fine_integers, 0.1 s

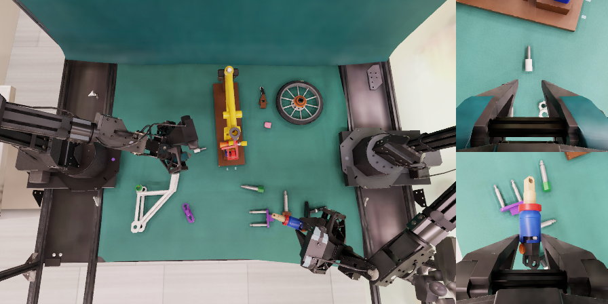R -206 -185 135, 36 41 -84, 91 -34 23, 27. L 24 142 64, 13 -44 -89, -96 -29 0, 30. Camera -150 25 793, 22 -2 -97, 0 -100 2
-20598,-18541,13495,-23302,-17374,-8382,2711,2395,14178,6379,22570,-16707,5433,2978

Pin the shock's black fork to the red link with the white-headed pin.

-20613,-18528,13508,-23302,-17367,-8377,0,2410,14271,5968,22739,-16727,5321,2928
